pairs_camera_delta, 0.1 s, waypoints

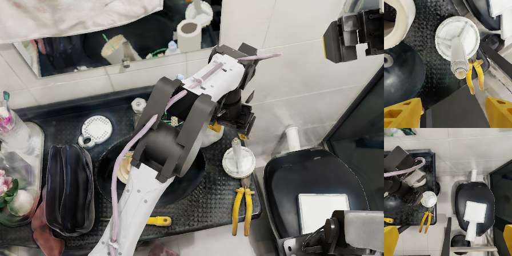R 274 -137 586, -11 -4 99, 98 -15 10, 94. L 97 8 927, 12 58 81, 90 27 -33, 57. Camera 1027, 0 -43 -90

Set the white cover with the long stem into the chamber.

R: position x=+0 y=+0 z=+0 | L: position x=+3 y=-2 z=+0 rotation rx=+0.0 ry=+0.7 rz=-0.1 grip=-1
